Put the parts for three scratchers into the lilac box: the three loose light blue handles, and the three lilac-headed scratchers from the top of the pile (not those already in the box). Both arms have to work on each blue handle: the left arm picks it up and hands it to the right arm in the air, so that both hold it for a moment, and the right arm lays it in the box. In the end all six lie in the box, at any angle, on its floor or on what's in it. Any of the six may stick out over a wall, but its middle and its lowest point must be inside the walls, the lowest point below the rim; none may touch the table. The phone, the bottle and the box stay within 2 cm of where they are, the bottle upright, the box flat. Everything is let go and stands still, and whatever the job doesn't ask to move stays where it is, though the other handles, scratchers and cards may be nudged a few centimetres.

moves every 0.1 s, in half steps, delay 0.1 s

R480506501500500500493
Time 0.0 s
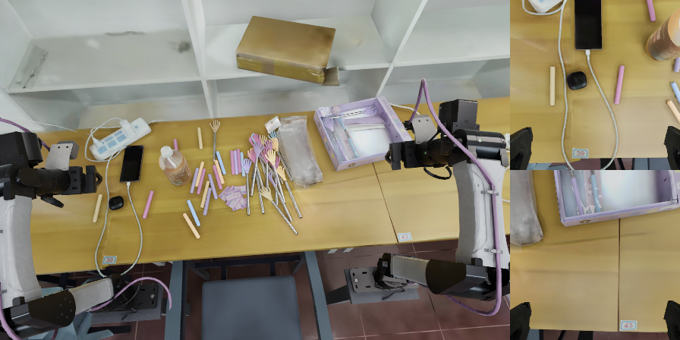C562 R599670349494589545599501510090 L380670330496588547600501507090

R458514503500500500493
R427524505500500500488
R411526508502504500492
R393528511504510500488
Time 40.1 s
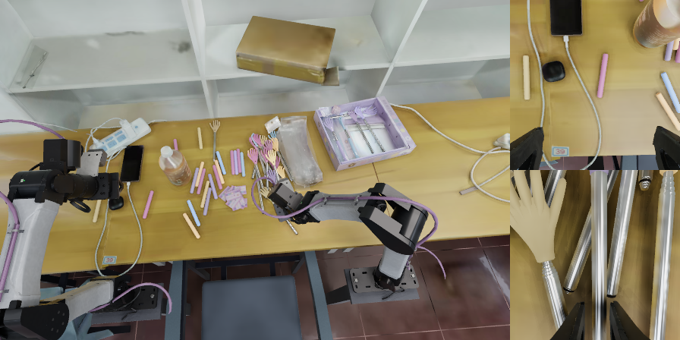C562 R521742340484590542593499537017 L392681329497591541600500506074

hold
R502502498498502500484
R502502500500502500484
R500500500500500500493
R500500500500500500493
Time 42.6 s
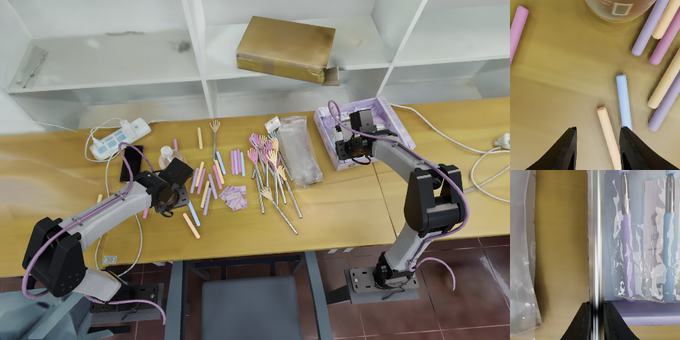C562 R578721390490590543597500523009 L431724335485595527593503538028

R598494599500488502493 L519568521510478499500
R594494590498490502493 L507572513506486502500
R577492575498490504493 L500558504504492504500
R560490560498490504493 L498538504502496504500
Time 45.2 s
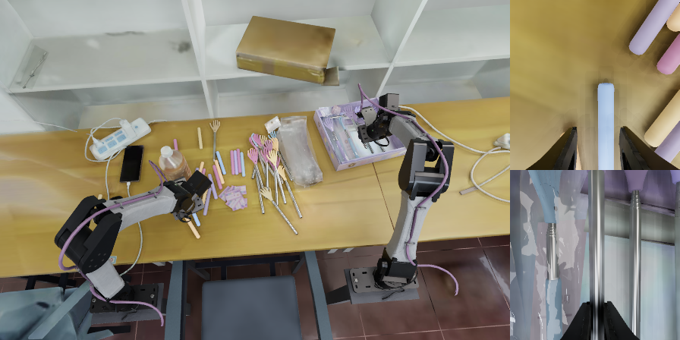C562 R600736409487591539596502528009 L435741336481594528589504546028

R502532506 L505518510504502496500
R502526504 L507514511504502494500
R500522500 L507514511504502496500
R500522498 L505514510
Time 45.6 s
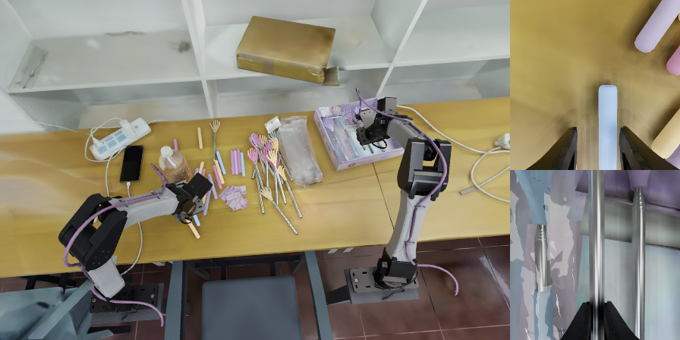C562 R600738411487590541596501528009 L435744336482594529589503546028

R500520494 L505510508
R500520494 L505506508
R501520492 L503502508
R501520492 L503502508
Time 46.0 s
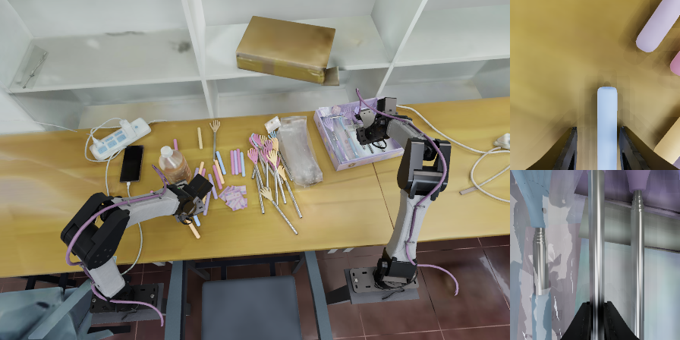C562 R600739411487590542596501528009 L435745337482594529589503546028

R500518494 L504502506
R500510498 L504502506
R500504498 L502502506
L502502504
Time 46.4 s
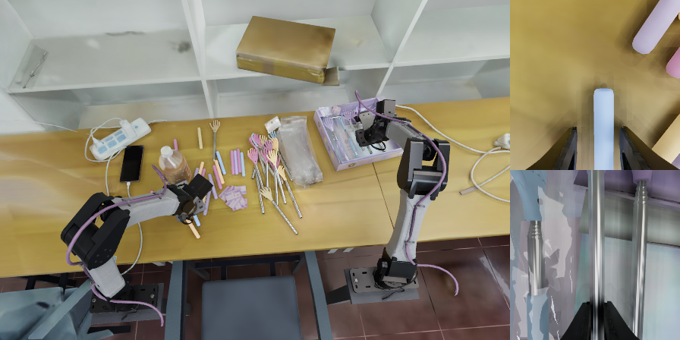C562 R600741410487590541596501528009 L436745337483594530589502546028

hold
hold
hold
hold
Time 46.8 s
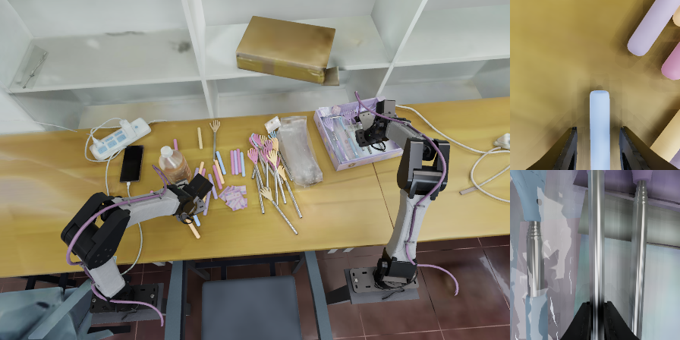C562 R600741410487590541596501528009 L436745338483594530589501546028

hold
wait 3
R500498496498502498514 L500500498500500500483
R500498498498502500510 L500500498500500500483
R500478498500502500508 L498500498498500500480
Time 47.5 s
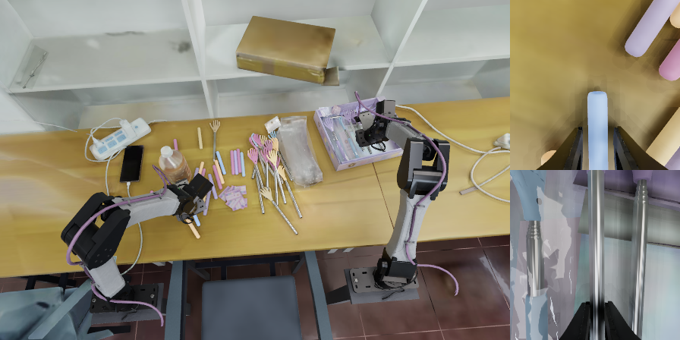C562 R600741410487591540596501528020 L436745338483594531589501546012

R500456504506500500500 L500502498498498500488
R499422508510500499500 L500500496498500500489
R501390512516500499500 L502500496498500498490
R499354516520500497500 L500482498498500498490
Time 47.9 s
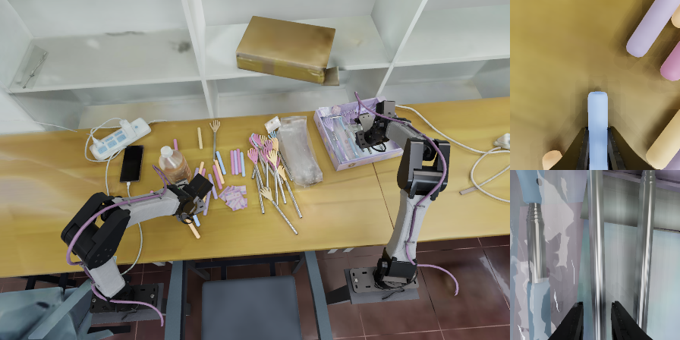C562 R600739407487592538596502527019 L436745338483594531589501546011

R497332520524500498500 L500462498
R477334509522500505500 L502434498
R456350491517500513500 L504406498
R422388465504500528500 L507366511509502487490
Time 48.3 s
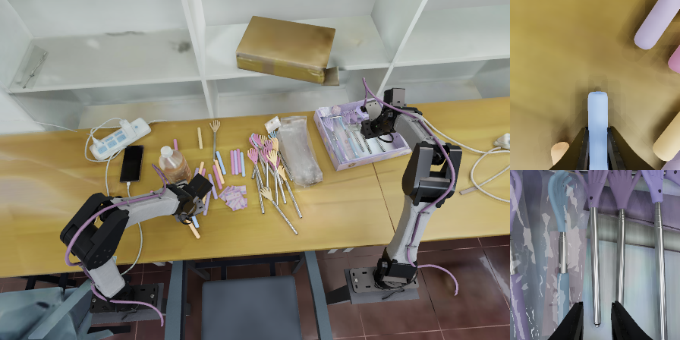C562 R600719408487588545597501526019 L435742336482595527589504545011

R387418450495498542500 L509340513516504475490
R364446439489498551507 L536346524519508461490
R356464428484498557506 L568362539521510451490
R357468424484500559500 L614406562522512447490
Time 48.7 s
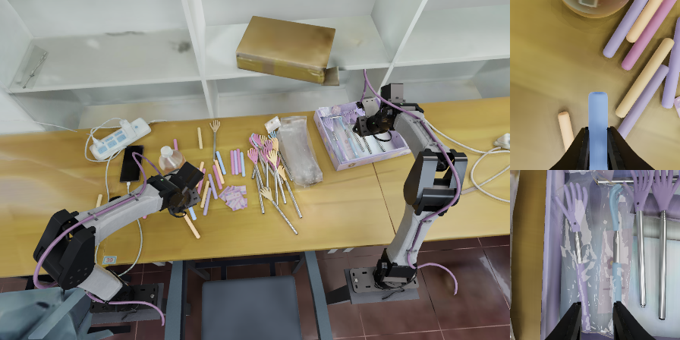C562 R586713401473587541595517526023 L438723338495594534589489544011

R358462429486500559500 L645438574522514445490
R358454436490500559500 L668454589524514443490
R357448444494500560500 L682460596526512440490
R357446446496502560500 L686452600528510436490
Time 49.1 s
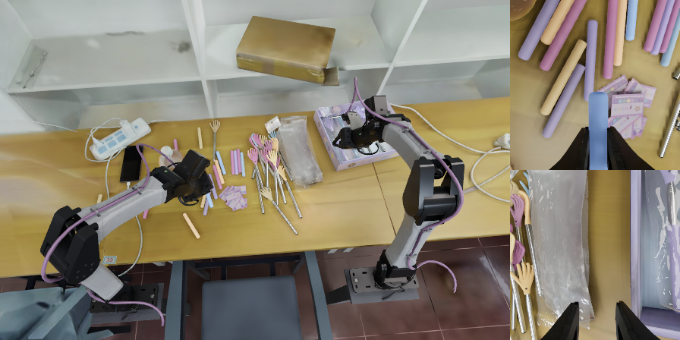C562 R563714385450582528587546520024 L460719349520590539587465536011

R357446448496502560500 L688440605531508432490
R357444450496502562508 L689432609533508430490
R359440455496502562508 L691428607533508430490
R368440459498502560505 L686426600533510432490
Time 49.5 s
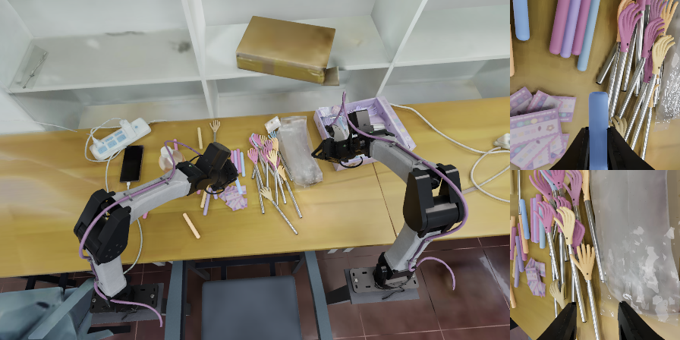C562 R546714374435572522576564513030 L481720360541580544578444529011

R376436464498502558500 L678424596533510432490
R395434475503502552500 L653420582530508438490
R409432484505500546500 L630420571528506446490
R438434500510500535500 L587420548521504459490
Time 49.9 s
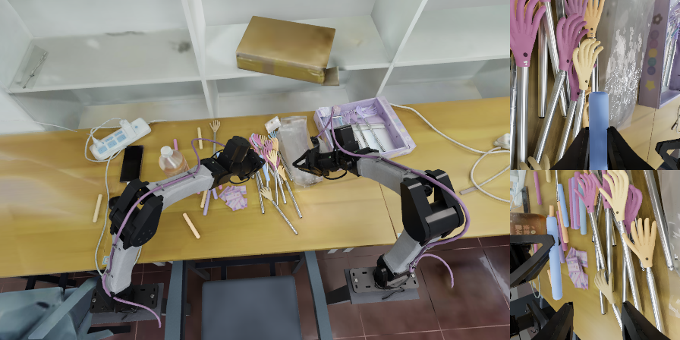C562 R530714365422559518561579504032 L504720373560564548563425520011

R459436509514500525500 L556420532518502469490
R477442515517498519500 L533428518514502477490
R483448511515498515500 L527434516513500481490
R486454505515496513500 L525436516513500483490
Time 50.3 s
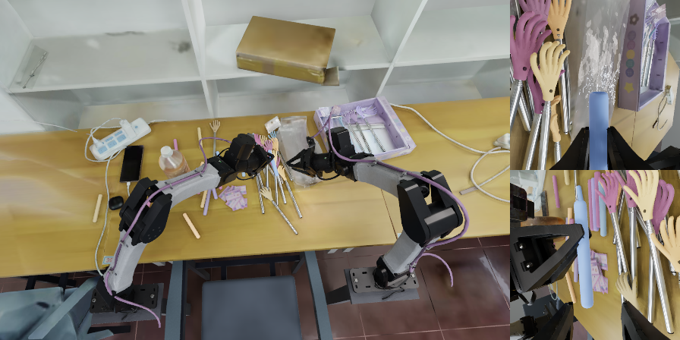C562 R525711365417553520554584502032 L511718376566557549556419518011

R486456505513496511500 L523438516513500483490
R488462503513494509500 L521444513513500485490
R490474501510496505500 L516462507509502489490
R494486502506496502500 L508476501504502494490
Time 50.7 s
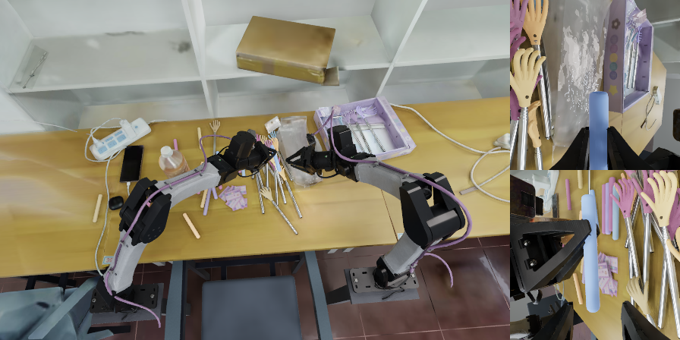C562 R524707365415548521550586507032 L513712378569550552551415514011

R496492502 L504486500
R498496504 L500492500
R500496504 L498494500
R500496504 L498498500
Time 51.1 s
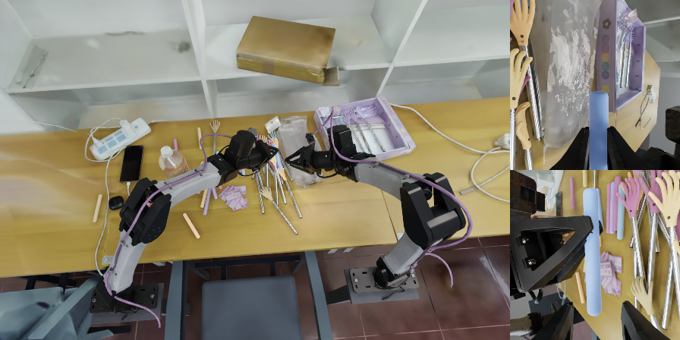C562 R523706365414547521550586508032 L514711378570549552550414513011

R500498504 L498498500
hold
hold
hold
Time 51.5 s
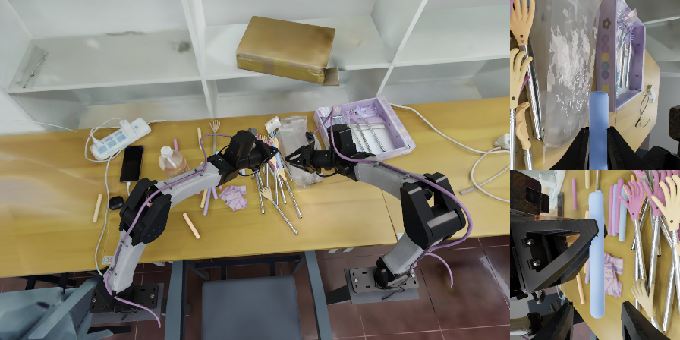C562 R523705366414547521550586510032 L514711378570549552550414513011

R500504500
R500504500
R502504500
R502504500
R502506498
R486512497
R472520494
R460526491
R460532497 L498496500
R470536502496506498500 L498496500
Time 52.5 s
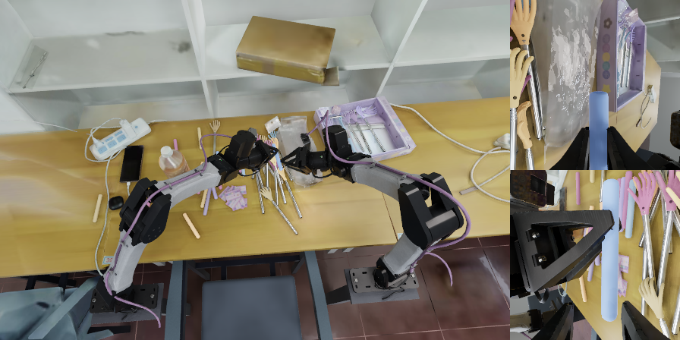C562 R517706363413546519549587512032 L514711378570549552550415513011

R478536505496508498500 L498496500
R484530505498508498500 L502492500
R486528503498506500500 L504490498
R490526499 L508488497
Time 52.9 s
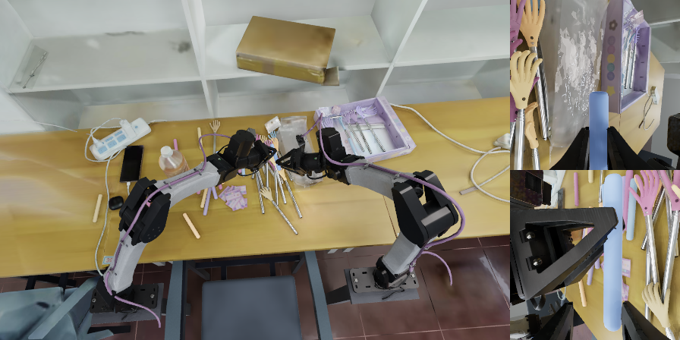C562 R515707364414547521550586510032 L512713379569551552552416515011

R492526497 L510488495
R492526495 L510488495
R492526495 L510488495
R492526495 L510488495
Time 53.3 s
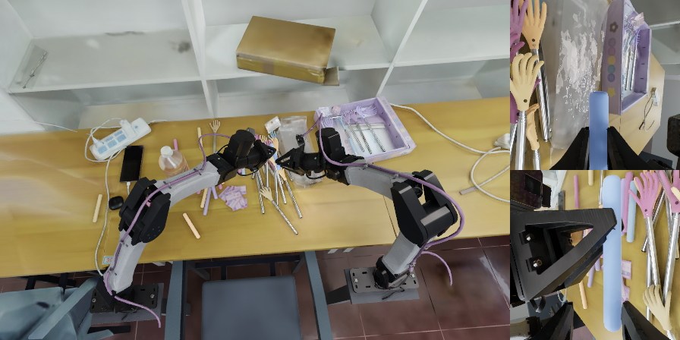C562 R515707365414546522549587510032 L512712379568551552552416515011

R492522493 L510490495
R502514498
R510504507 L485514511498494504490
R509500509 L481520511496494506490
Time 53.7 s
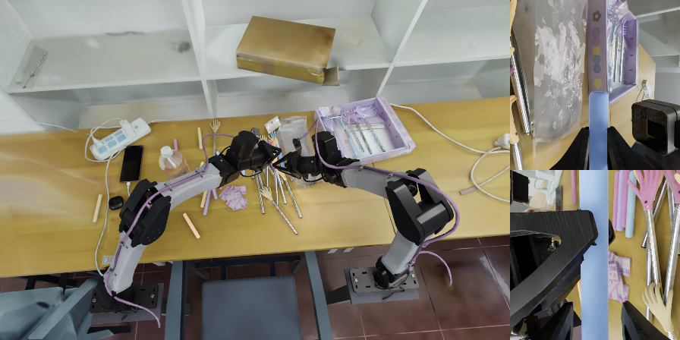C562 R513710363414547520549587509032 L517708376573547551549413510011

R508500505 L483520511496494506490
R506502502 L483520509496494506490
R504500502 L486520507496496506490
R504500502 L490518503496496506490
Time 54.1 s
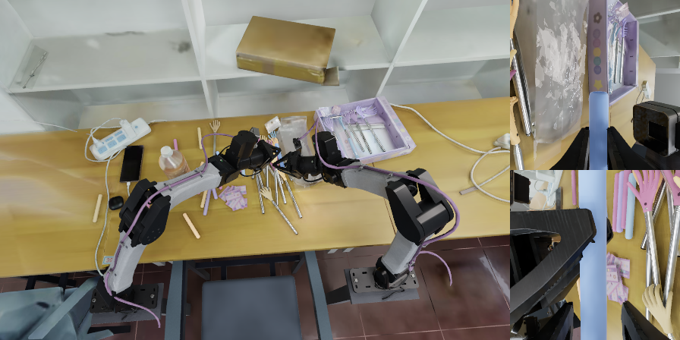C562 R513710363414547521549587509032 L516709377572547551549413511011

R504500500 L494516500
L498514498
L500510498
L502506498
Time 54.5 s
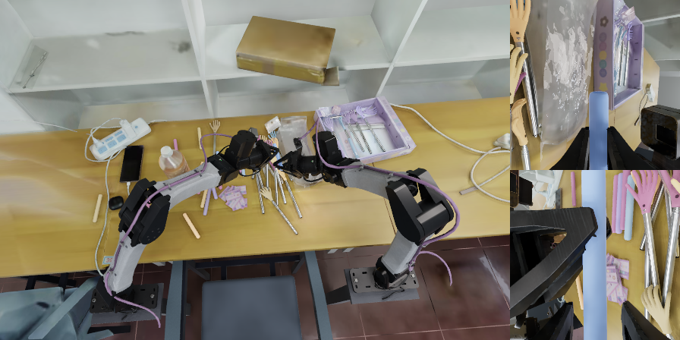C562 R514710364414547521549586509032 L515710377570549552550414513011

L502506498
L502506498
L502504498
L502504498
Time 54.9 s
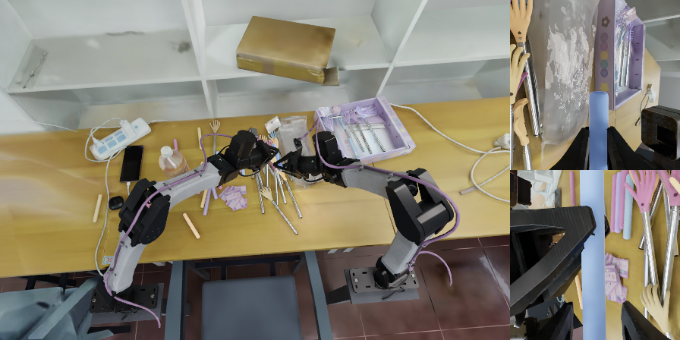C562 R514711363414547521550586509032 L514710377570549552550415513011

L502504498
L502504500
L502504500
hold
L502504500
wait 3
R498496500500500500468
R498494500500500500468
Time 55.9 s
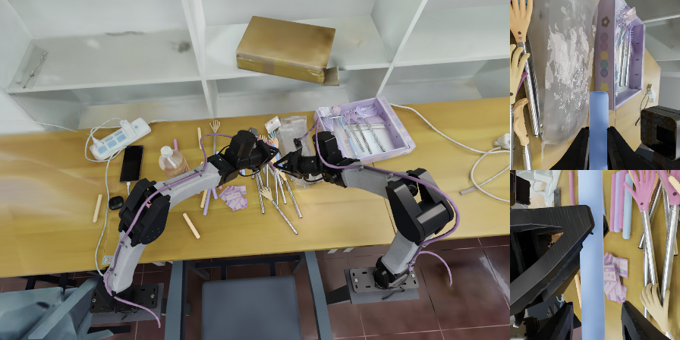C562 R514711363414547521550586509013 L514710377570549552551415513011

R498494500500500500487
R498496500500500498490
R500496502500500498490 L500500500502502498518
R498496502500500498490 L500500500502500498518
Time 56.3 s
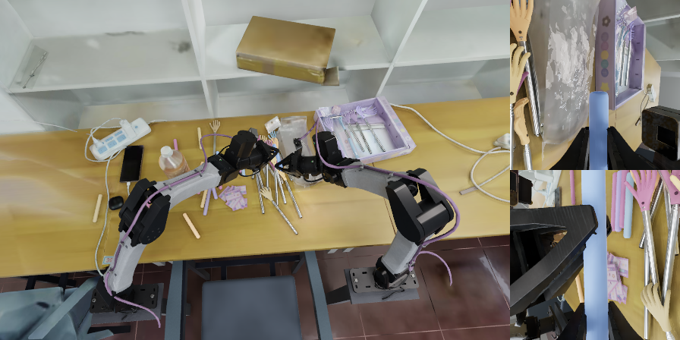C562 R514711363414547520550586508012 L514710377570549551550415513012

R518494507 L480488497502500498514
R537490514 L458478491
R557488524506500498490 L428478493499498512500
R567488524508496497490 L408458504503496522500
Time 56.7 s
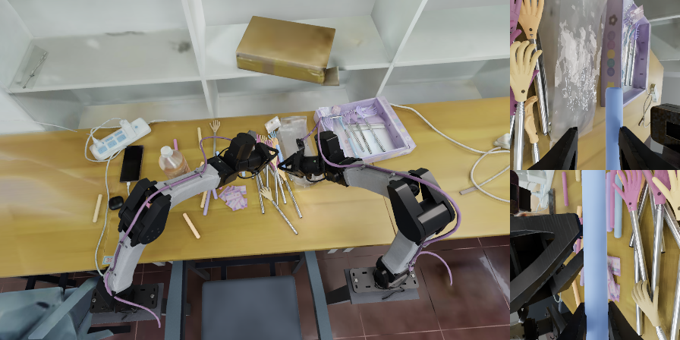C562 R519712365416550522552585505012 L511715376568553551553417516027

R582492529511492487490 L394454523505492538500
R596498536513488479490 L386478531502490556500
R617502548516486469490 L380508532499488570500
R631512549514486463490 L373524534497486580500
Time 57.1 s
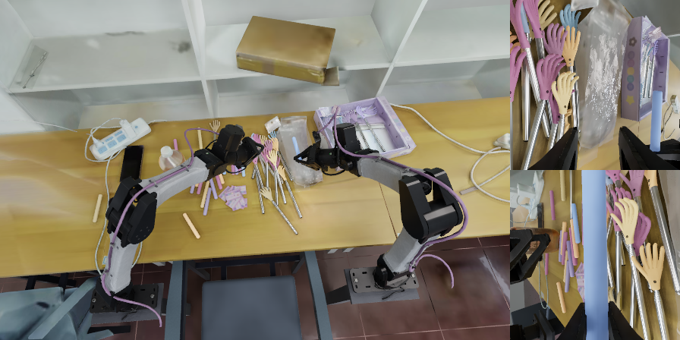C562 R536710374422556528560579510012 L497710382555563555566427517027

R637530545511484457490 L366548531492484586492
R641550543507484454490 L360572529486484591492
R644562540503484452490 L354586522482482593495
R646560542503486450490 L350582520482482595500
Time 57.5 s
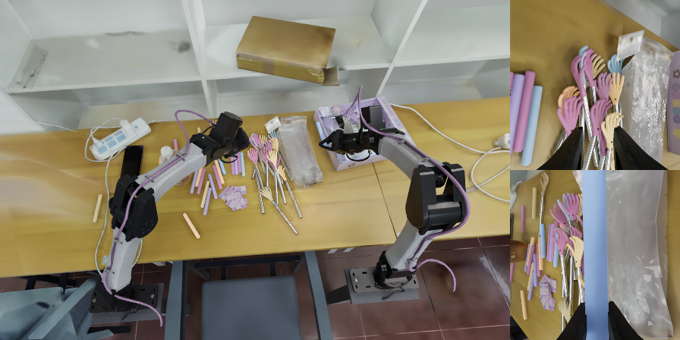C562 R556709385432566532573566518012 L484712389529575559583449523020

R645552544505486450490 L359574515484482593500
R645548548505486452490 L367568511486482591500
R647548550505488452490 L392572501488488567500
R647550550503488452490 L410576492487494547500
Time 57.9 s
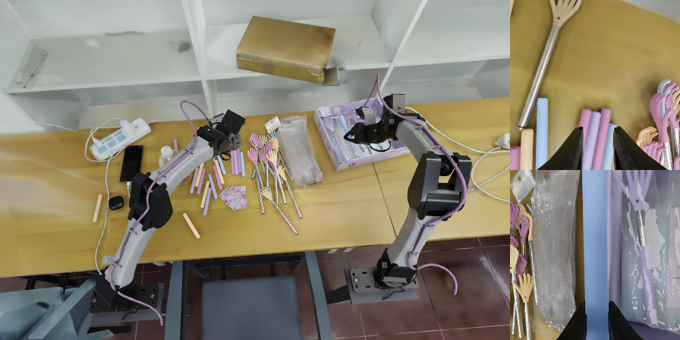C562 R581713395449578536586546523012 L469723396494581558593484532020

R647552550503488454490 L433578488488496529500
R647550552503488454490 L452574493495498520500
R641550549503490456490 L472552500499498512500
R635550547503492458490 L482538499499500510500
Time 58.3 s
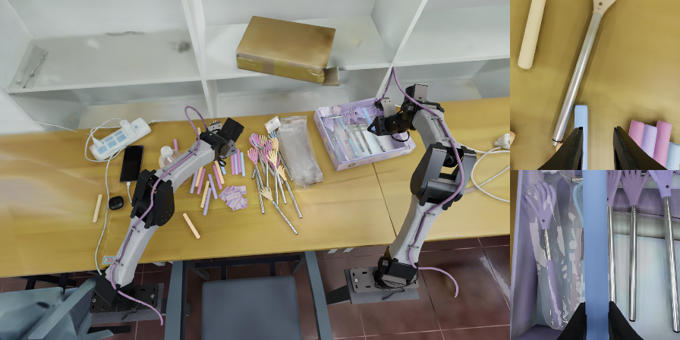C562 R608716408470586542594519528012 L460736394482583553594498534020

R612546539502492464490 L486514501501500508500
R592544534500492470490 L484508497499500508500
R553540518497492482490 L482510493497500510500
R524536506495494492490 L481508491495500510500
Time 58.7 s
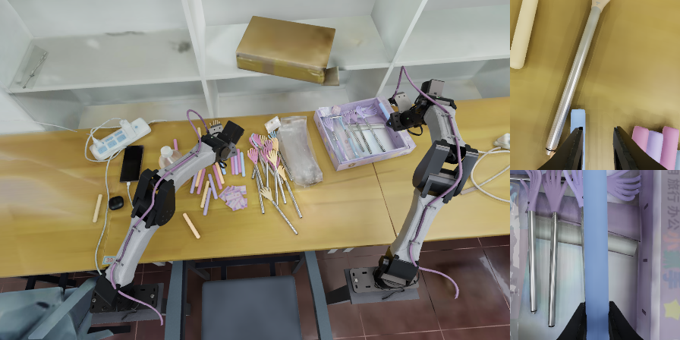C562 R625719414484587546595501530012 L461737395483582555594497534020

R502534496492496497490 L481508491495500510500
R498532498492498501490 L481508491495500510500
R496532498492498503490 L483508491495500508500
R496530500494498504490 L484504493496498506500
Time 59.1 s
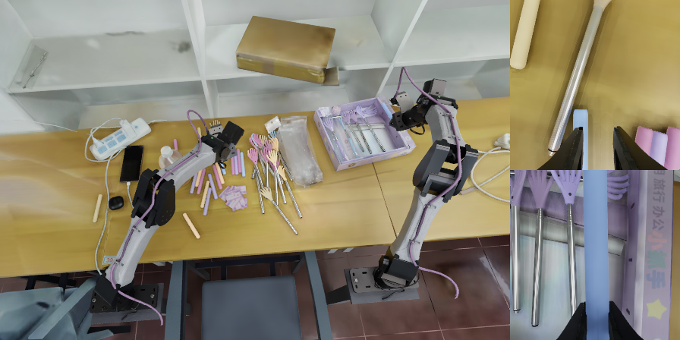C562 R626719414485588545595500532012 L460738395481582554594499534020

R494528498494498504490 L490500495
R494520498 L492496497
R496508500 L496496500
L500494502
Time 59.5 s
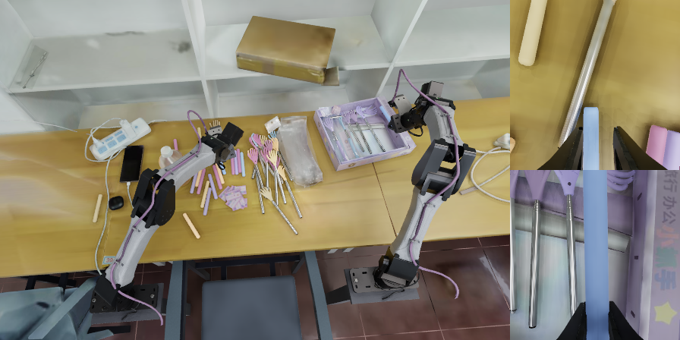C562 R626723414484589542595501532012 L458739394479582553594502534020

R496496502 L502494502
R496496502 L504494504
R498498502 L504494504
R498498502 L504494504
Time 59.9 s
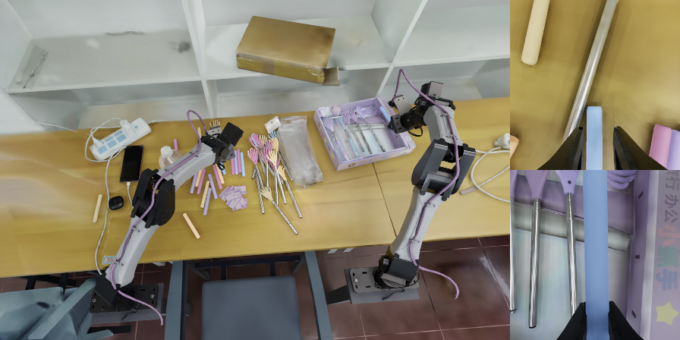C562 R625723414484589542595502532012 L458739394479582552594502534020

R498496502 L504498502
L504498502
L504498502
hold
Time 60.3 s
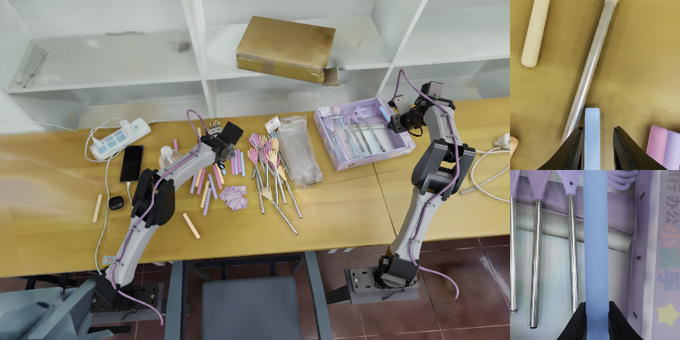C562 R625723414484589542595502532012 L458738394479582553594502534020

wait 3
R502514500 L500512494500502500500
R502532500 L503520490
R502556500 L501526488
R502578498 L503522490
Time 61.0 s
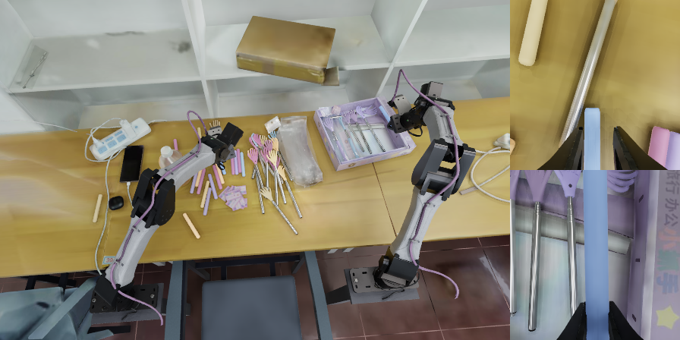C562 R625725414484589543595502532012 L458741393478583552594503534020

R504584500 L506512498
R506582502 L508510501
R506570502 L504512498
R506556502 L502516496
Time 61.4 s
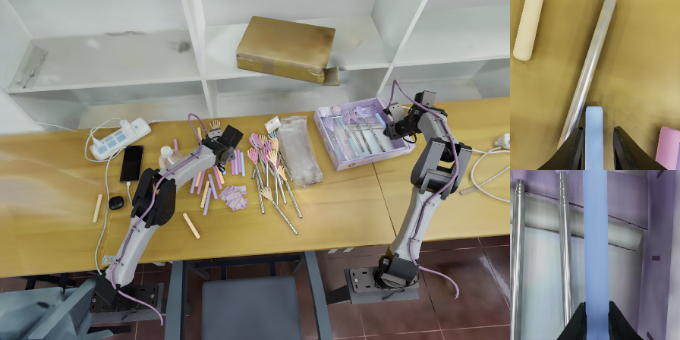C562 R625736414483589542595502533012 L458742394479582553594501534020

R506540500 L498516494
R504534498 L500512494
R504528496 L501512492
R502526494 L501510492
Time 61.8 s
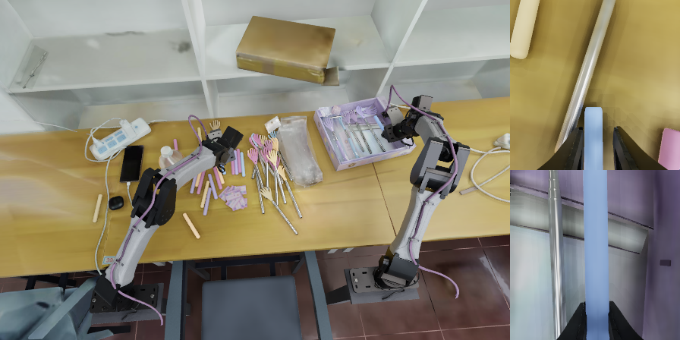C562 R625738415484589543595501533012 L458743394479582553594501534020

R503524492 L501506492
R503524492 L502504494
R503524490 L502502494
R503524490 L502500496
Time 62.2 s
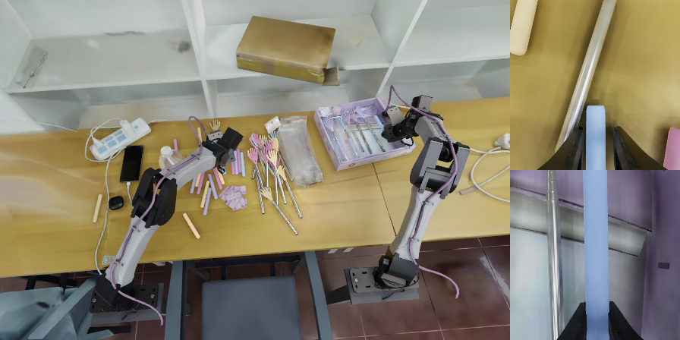C562 R625739415484588544595501533012 L458745393479582553594502534020

R503522490 L500498496
R502514494 L500498496
R502504496 L500498494
R502498500 L498498494
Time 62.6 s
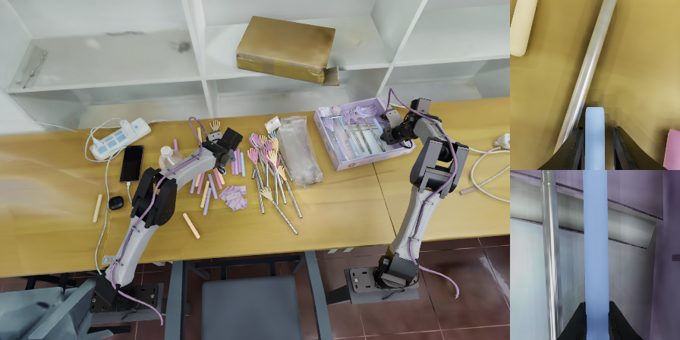C562 R626742414484589542595502532012 L458745393479582554594501535020

L498498496
R500496502 L498498496
R500496500 L500498496
R500496502 L500498496
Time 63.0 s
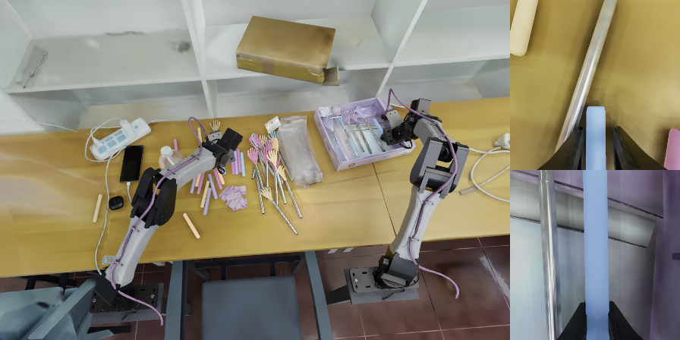C562 R626742414484589542595502532012 L458745393479582554594501535020

R500496500
R500496500
hold
hold
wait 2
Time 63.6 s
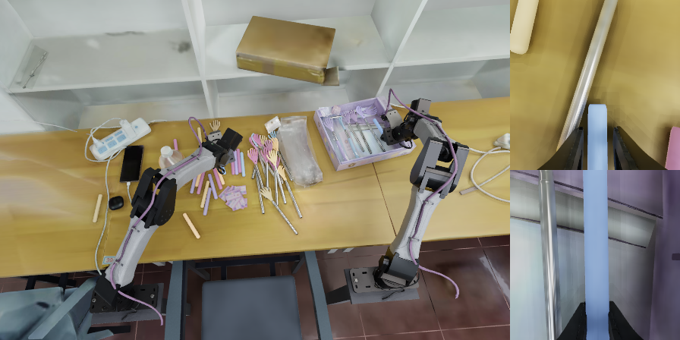C562 R626742414484589542595502532012 L458745393479582553594502534020

hold
R500496500500500500514 L502498502502502500492
R500494500500500500511 L502498502502502500492
R500470500502500498509 L500500502502500500484
R500448500504500498500 L500500502502500500487
R500408502508500499500 L500500502502500500489
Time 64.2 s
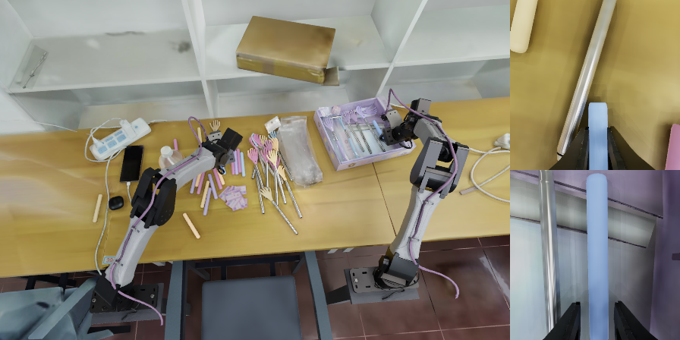C562 R626742413483589542595502532022 L458745393479582553594502534011

R502366504514500497500 L500500502502500500489
R492330503520500495500 L500480504502498500489
R482312501524500494500 L500462504
R437340478511502511500 L500434504
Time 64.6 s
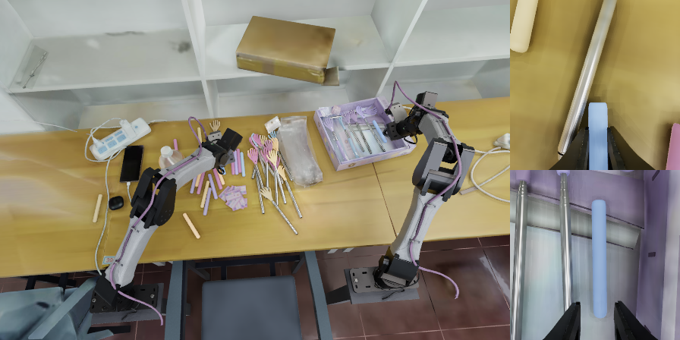C562 R625725413485587547595499532022 L457745392479583552594503533011

R397380457498504528500 L502408506
R356434438485504543500 L505370512513498493490
R331474423479502551500 L505346512519498489490
R327490416476504553500 L522352503523500479490
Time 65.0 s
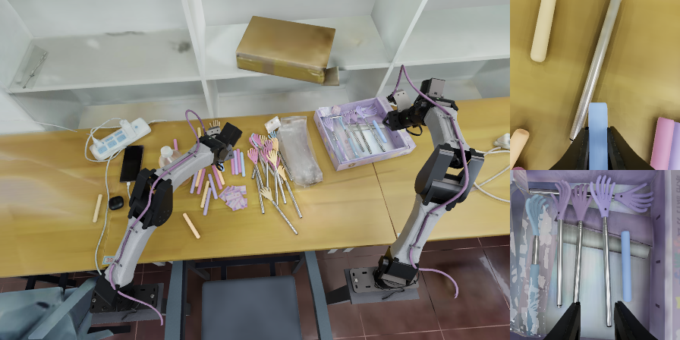C562 R613711408476584548595508531022 L457735392479582553594502533011

R333484421478508553500 L542368499524502472490
R336468431485510551500 L581410489521506455490
R338460439489510551500 L620450480518510441490
R340458441489510551510 L648478476517514429490
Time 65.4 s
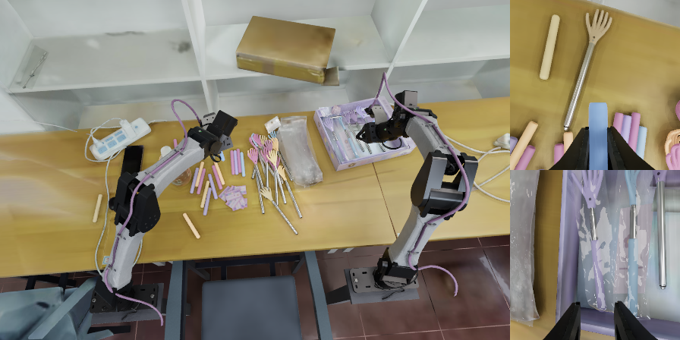C562 R584712392455582535589538526022 L464715390494578562594484530011

R339460443489510551510 L662482477517514419490
R339464443489510551506 L665470485520514413490
R339464445489510551500 L669452491522512407490
R341460447488510553500 L671438495524512405490
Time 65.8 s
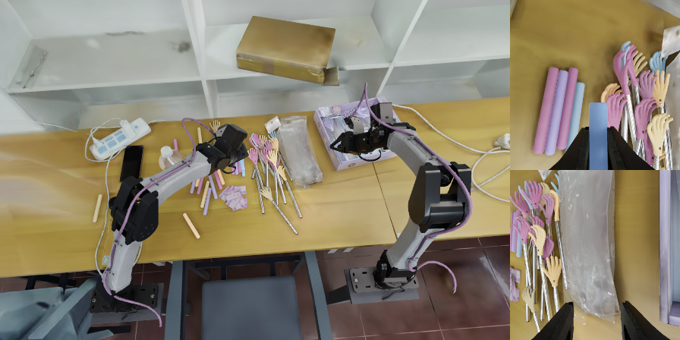C562 R562712381440574530580557519032 L482719383519576562588458523011

R341456451490512553500 L671432493524512405490
R349454456491512551500 L655430494524512413490
R354452460493512552500 L639438495521510421490
R377450474495512546500 L594456504516506443490
